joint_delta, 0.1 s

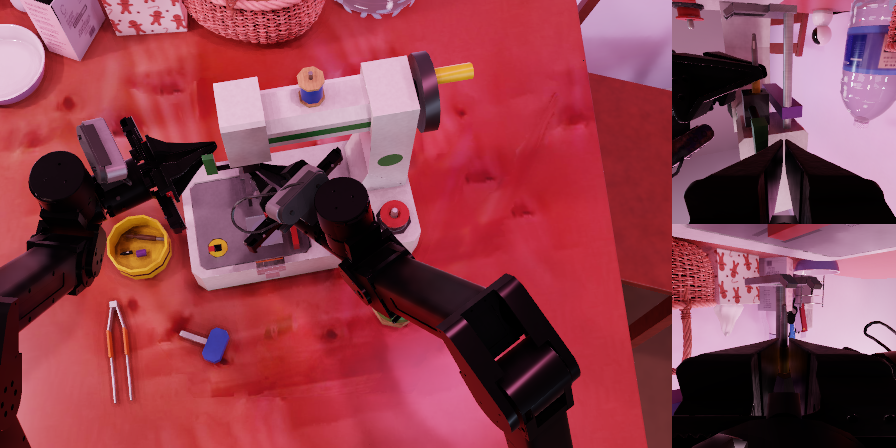R joints 34 118 64 41 -11 -3, 444 51 138, 67 71 -22, -73 68 -1, 7. L joints -8 113 57 55 57 0, 450 104 191, 44 -90 -1, 90 44 -1, 2. Camera -13 -43 1106, 36 -1 -93, -3 -100 0

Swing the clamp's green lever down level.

R500500499501501500493 L491473469507510501501
